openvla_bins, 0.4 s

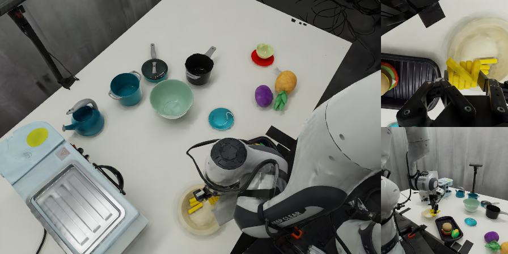R 74 207 807, 0 45 89, -89 40 -20, 54. Camera 890, 0 -45 -89

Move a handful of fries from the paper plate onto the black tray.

151 92 137 128 101 77 39
